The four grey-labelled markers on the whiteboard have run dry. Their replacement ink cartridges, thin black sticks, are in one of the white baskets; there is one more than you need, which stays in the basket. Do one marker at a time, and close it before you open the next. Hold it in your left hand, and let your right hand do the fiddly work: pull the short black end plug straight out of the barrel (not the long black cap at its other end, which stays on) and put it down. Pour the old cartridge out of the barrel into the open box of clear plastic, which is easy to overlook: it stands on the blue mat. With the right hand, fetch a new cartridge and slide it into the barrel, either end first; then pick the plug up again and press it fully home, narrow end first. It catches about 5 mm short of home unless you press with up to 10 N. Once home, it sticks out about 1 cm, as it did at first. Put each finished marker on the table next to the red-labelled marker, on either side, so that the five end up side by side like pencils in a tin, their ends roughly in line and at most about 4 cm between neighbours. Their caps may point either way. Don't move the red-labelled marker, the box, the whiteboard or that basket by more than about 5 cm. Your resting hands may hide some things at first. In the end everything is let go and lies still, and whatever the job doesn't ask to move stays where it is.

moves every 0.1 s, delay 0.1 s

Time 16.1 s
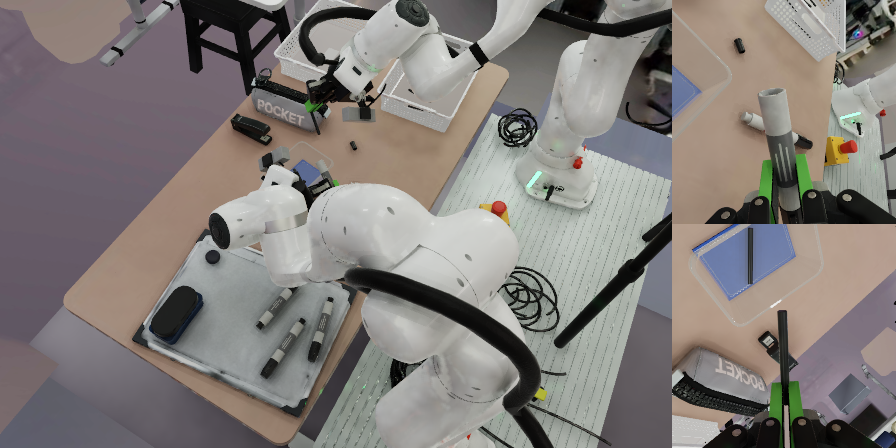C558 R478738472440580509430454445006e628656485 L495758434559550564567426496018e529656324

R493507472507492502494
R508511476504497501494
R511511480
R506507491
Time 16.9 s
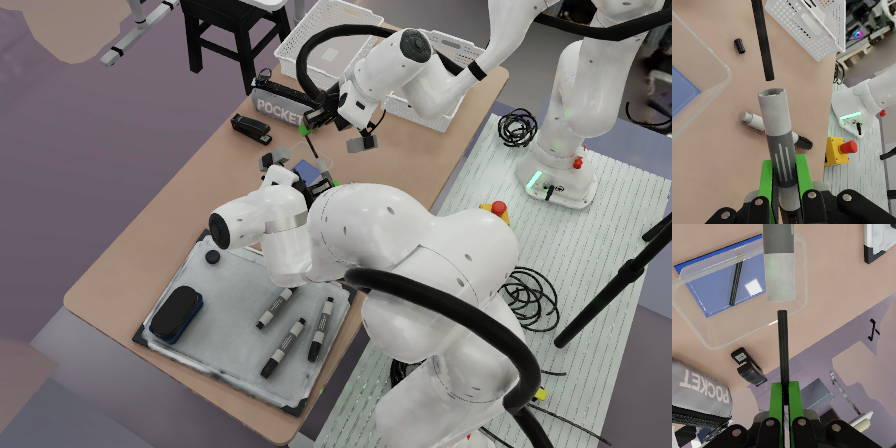C558 R479742461438578510435457437006e624657484 L495758434559550564567426496018e529656324

hold
R502503497
R504505494
R506507491
R506506490
R508508487
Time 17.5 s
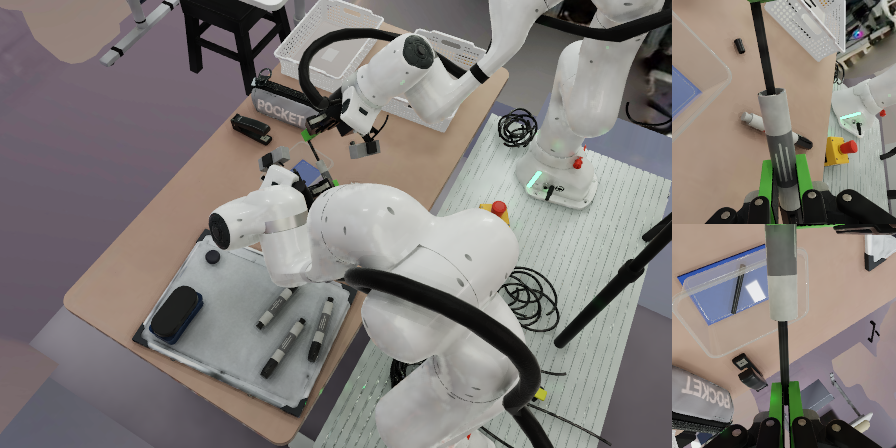C558 R481745458438578510435457437006e624657483 L495758434559550564567426496018e529656324

R510510483
R511510483
R510509484
R505505492500501500522
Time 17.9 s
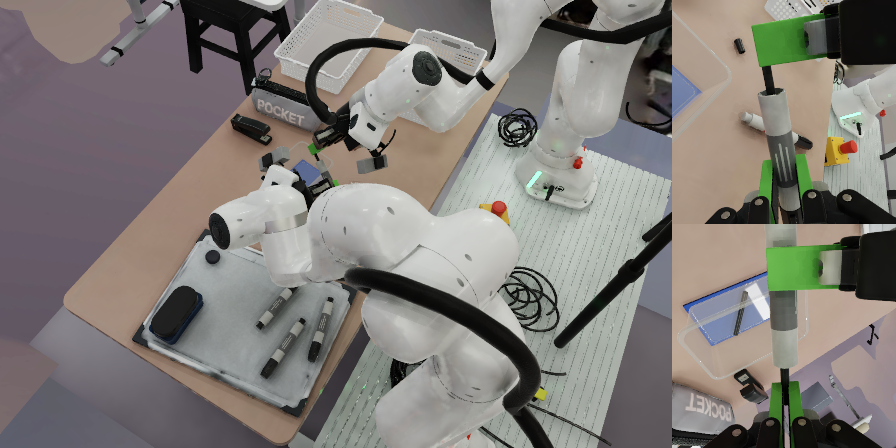C558 R485749450438578510435457437006e624657483 L495758434559550564567426496018e529656324

R502501498499501500522
R499499502500500500521
R499500501500500500512
hold
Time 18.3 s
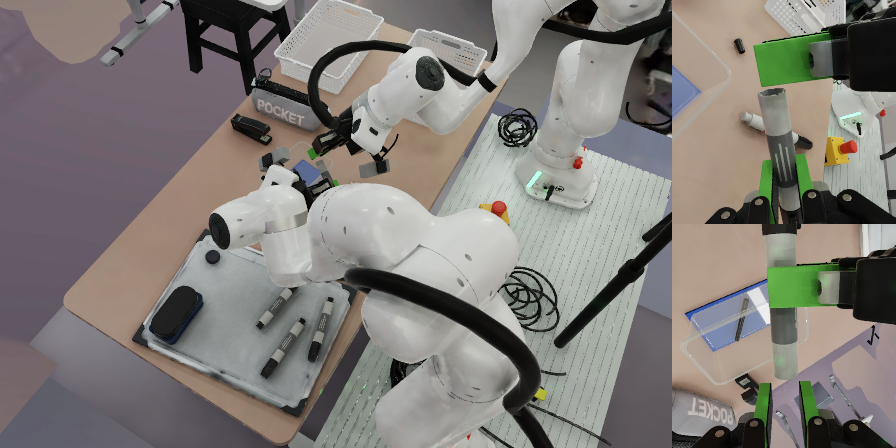C558 R485749450438578510435457437029e624657482 L495758434559550564567426496018e529656324

hold
hold
R494494511
R488487522
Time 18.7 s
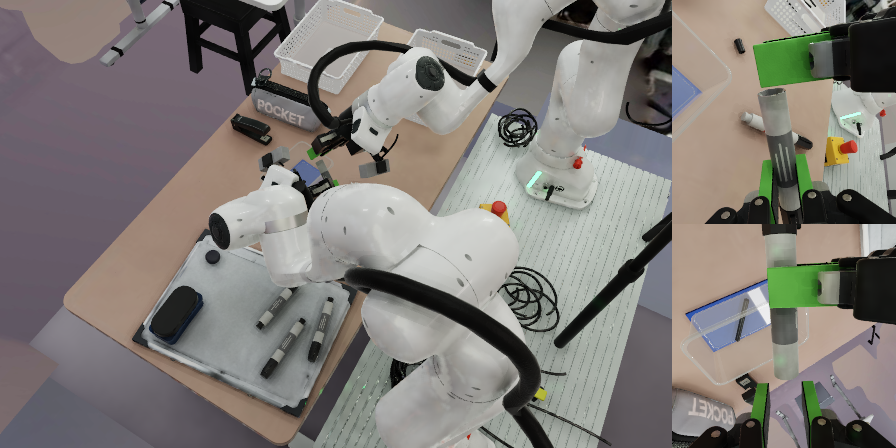C558 R484748453438578510435457438029e624656483 L495758434559550564567426496018e529656324

R496493537496503492500
R510504542493505484500
R529517545491508475500
R537522547490511471500
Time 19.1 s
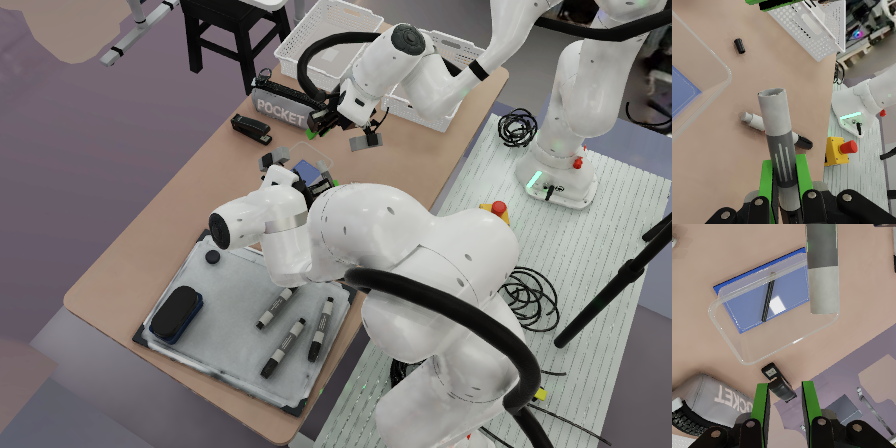C558 R488750469457590508422467448029e624656485 L495758434559550564567426496018e529656324

R540529547491512469500
R536529547492512471500
R526539536495508480500
R518545526497504489500
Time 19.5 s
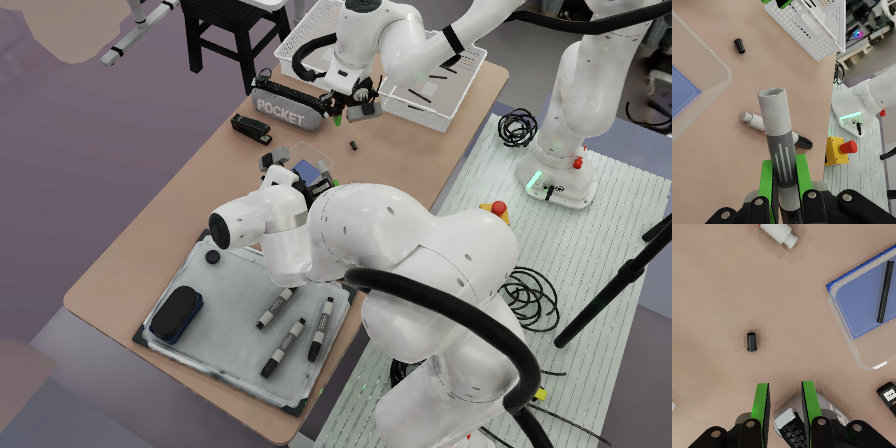C558 R505766490498600501406499465029e619658488 L495758434559550564567426496018e529656324

R511541513499501496500
R507531508
R501511503
R501503501
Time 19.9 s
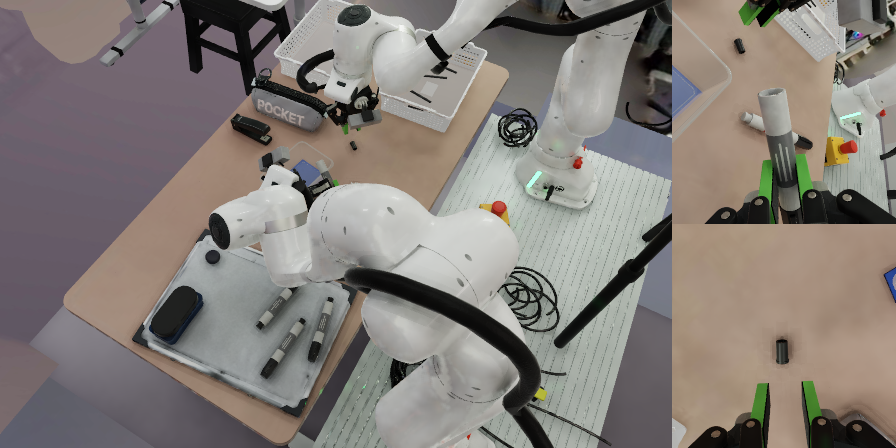C558 R508777492501600501406501465029e615659490 L495758434559550564567426496018e529656324

R499498501
hold
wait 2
R501511500
R501522500
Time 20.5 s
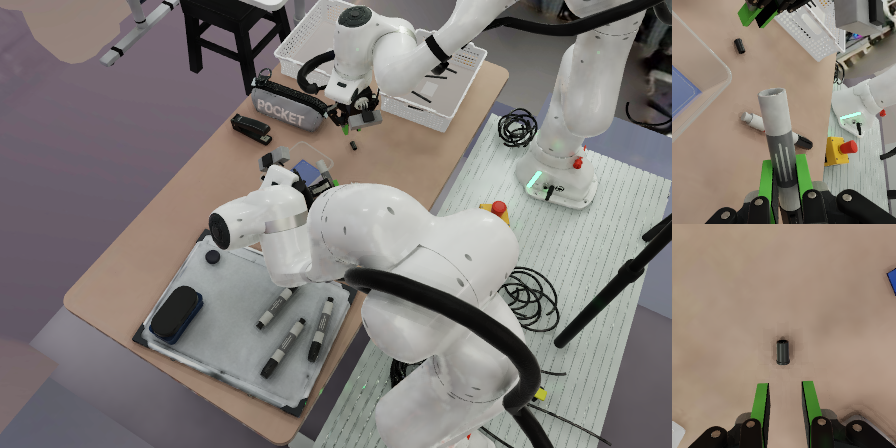C558 R508777493501600501406501465029e614660490 L495758434559550564567426496018e529656324

R500527500
R498522500
R499515500
R499514500
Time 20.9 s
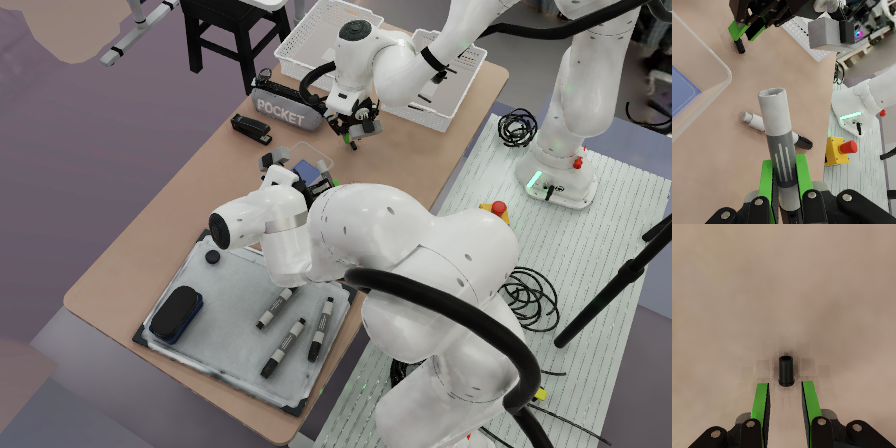C558 R508787493501600501406501465029e610661491 L495758434559550564567426496018e529656324

R499510500500501501471
R499504500500501501471
R499500500500500500475
R500500500500500500484
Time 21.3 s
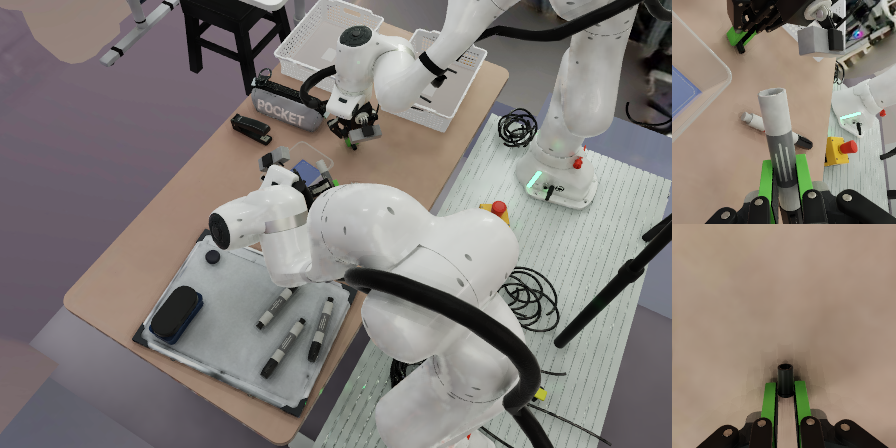C558 R508789493500600501406501465013e609662491 L495758434559550564567426496018e529656324

R500500500500500500488
R499500500500500500488
R499488499500500500488
R499475500
R498456496500499502490
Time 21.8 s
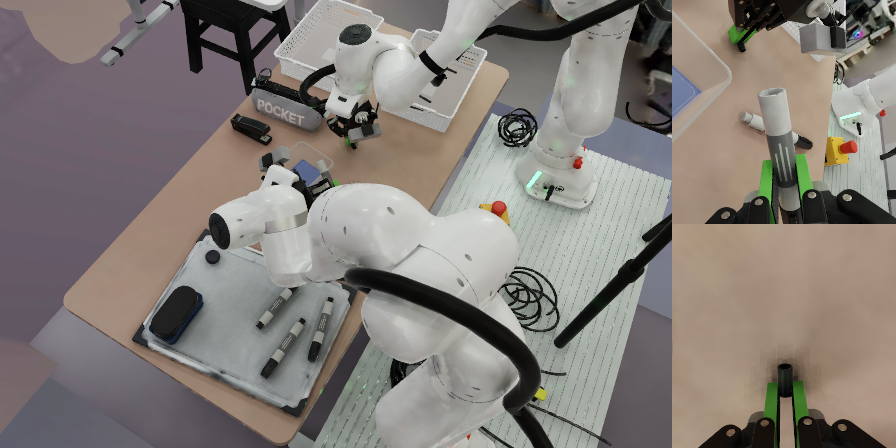C558 R507785493500600501406500466013e612661490 L495758434559550564567426496018e529656324

R496447492500498504490
R482449475501494512490
R469455461503490520490
R462463452505488525490
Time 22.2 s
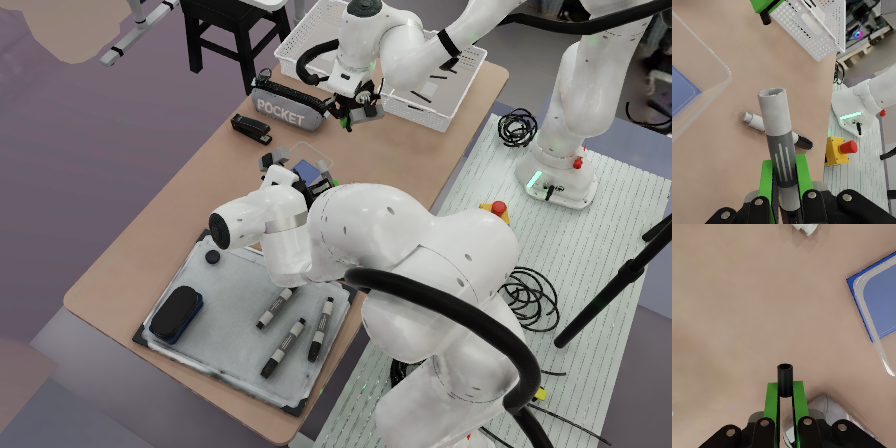C558 R499762483482598502411485457013e622657487 L495758434559550564567426496018e529656324

R464464456506489525490
R464464460506490523490
R465465461507491522490
R479480465506494516490
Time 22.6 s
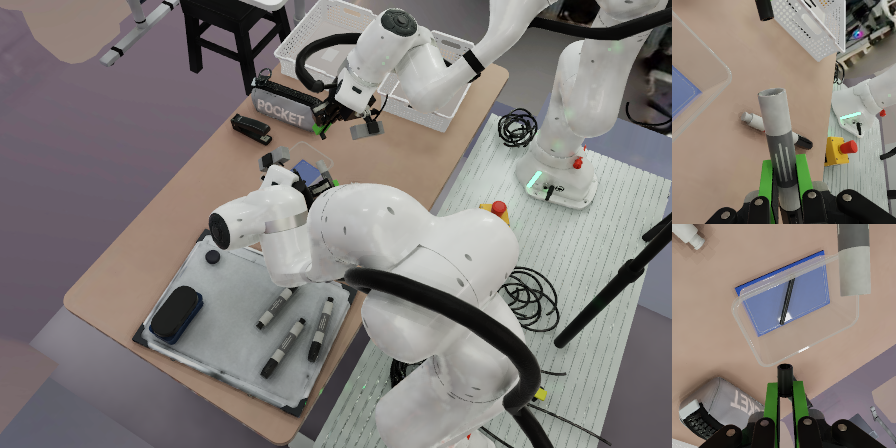C558 R484746465449586505430461441013e625656484 L495758434559550564567426496018e529656324

R490493469504497511490
R502506476502499504490
R508510479
R507509489
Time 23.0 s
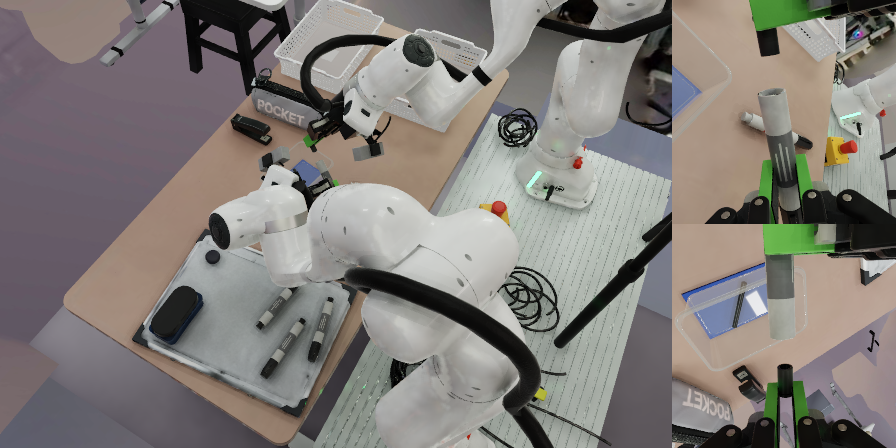C558 R483747453441580506435457437013e624656483 L495758434559550564567426496018e529656324

R502503497
R498499502
hold
hold
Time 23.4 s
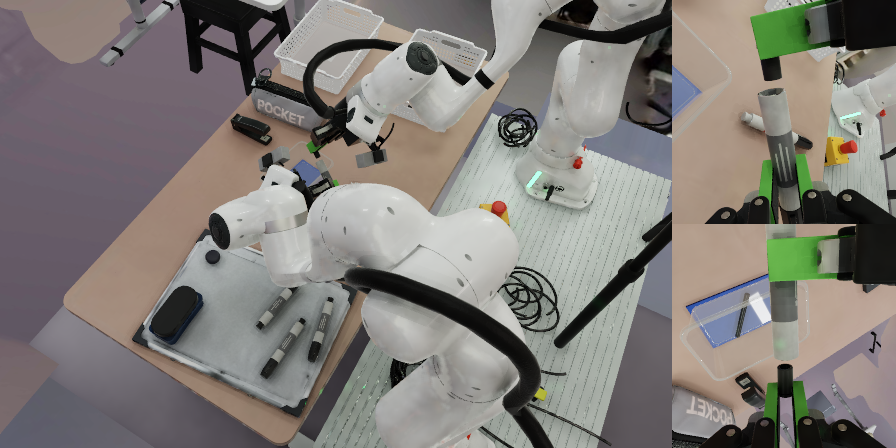C558 R484747453441580507435457437013e624657483 L495758434559550564567426496018e529656324

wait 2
R500503498499500500490
R500505496498500500490
R502505495
R503504495
R504503494
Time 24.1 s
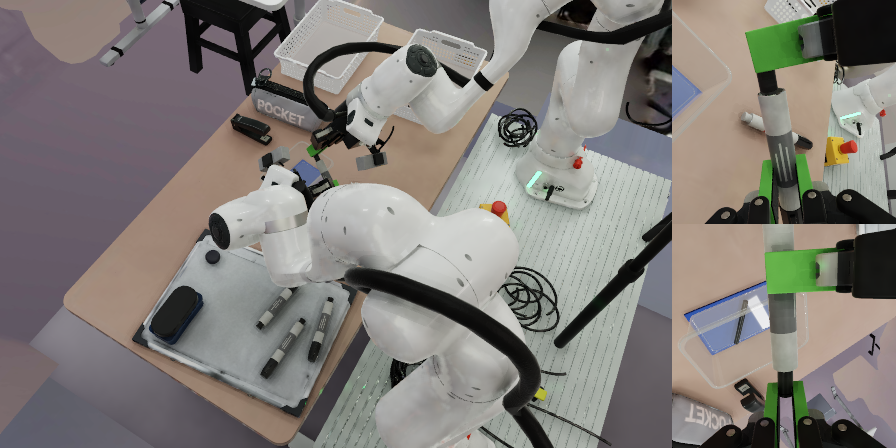C558 R484749451441581505435456438013e623657483 L495758434559550564567426496018e529656324

R504503495
R504503494
R504503494
R504503494
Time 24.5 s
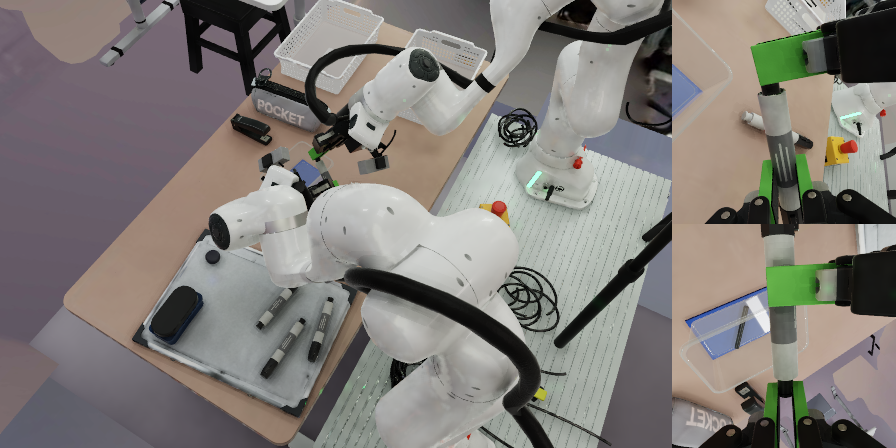C558 R485750449441580505435456438013e624657483 L495758434559550564567426496018e529656324

R503502495 L500498501
R501501498
R500500501
hold
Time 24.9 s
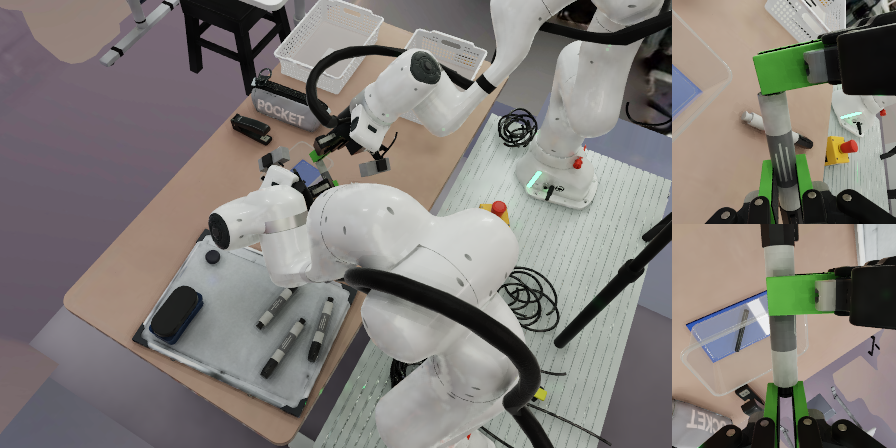C558 R485750449441580505435456438013e624657483 L495758434559550564567426496018e529656324

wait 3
R501501500500500499524
R501500500500500499524
R500500500500500500523
R499499500500500500514 L498503499
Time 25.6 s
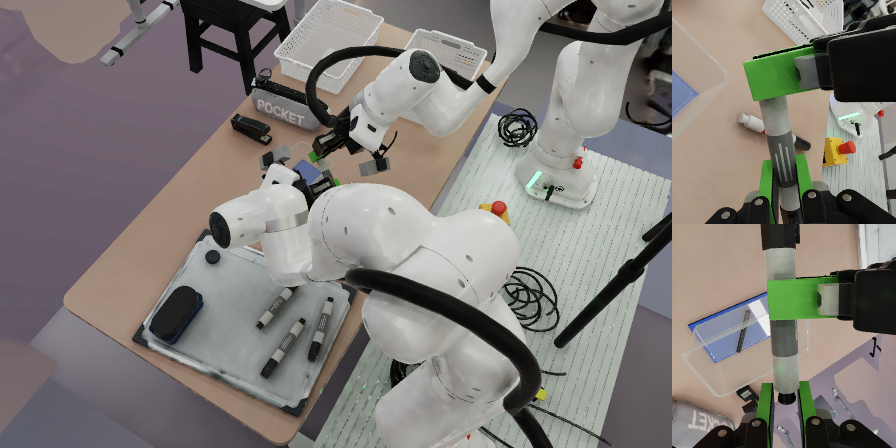C558 R486750449441581505435456438031e624657483 L495757434559549564567426495018e529656324

R493492512500500500506 L498503499
R487486524 L499502499
R495484546 L505502501492497501490
R509488557 L511504502485495502490
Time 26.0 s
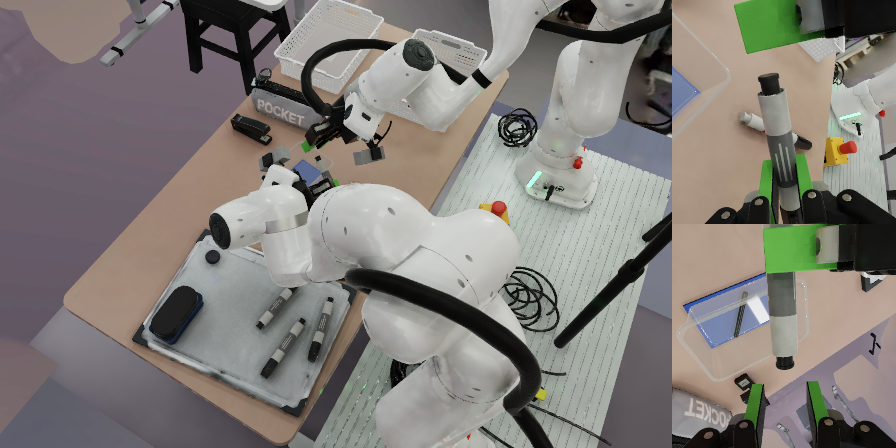C558 R483746462441581506434457438037e628656484 L496759434557554562567426503018e531656322

R525492564 L523504504476490504490
R530494563 L527506503471485505490
R531497563 L527508502471484507490
R518497536 L519505503480488505490
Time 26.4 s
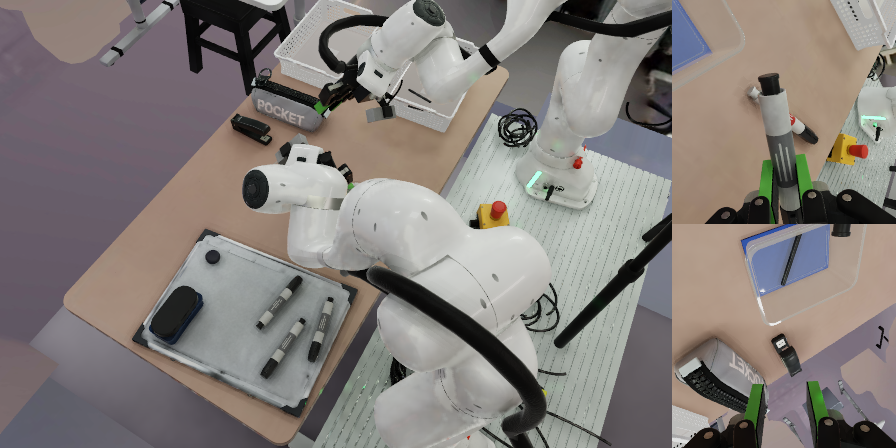C558 R494743489441581506434457438037e638654486 L507761436542578546568439542018e536654318

R517497535 L515507501481488505490
R510499518 L511506500484489504490
R517498538 L517507503482487507490
R509498515 L514507503486487506490
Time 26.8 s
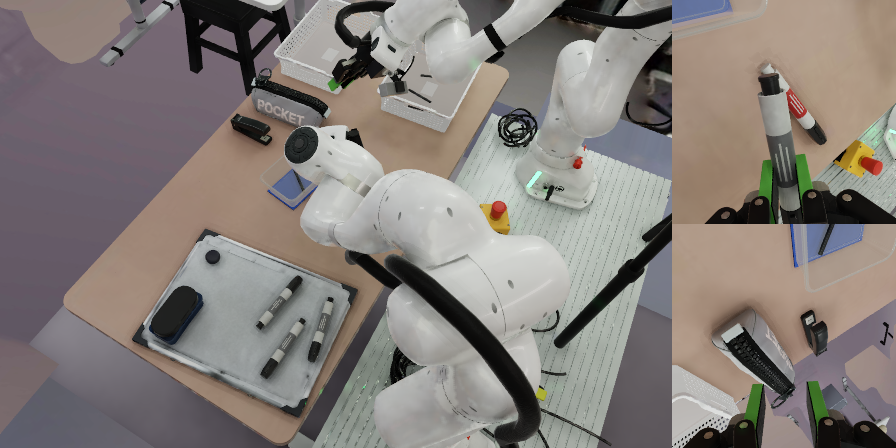C558 R499743500441581505434457438037e645654489 L513764436529590532561457566018e539654319

R514498529 L516511503483487509490
R509498517 L513509503486488507490
R509499518 L515514504484486509490
R503499503 L510510502490489506490
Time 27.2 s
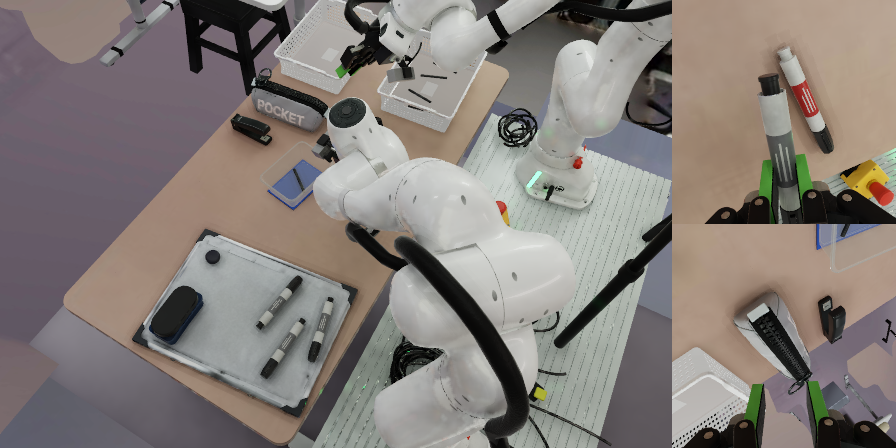C558 R502742508441581505435457438037e648654490 L519768437516597518551476583018e540655323

R505499511 L515515503487487510490
R505499508 L513513503488485510490
R503499503 L515514504488488511490
R500500497 L507506504495494505490
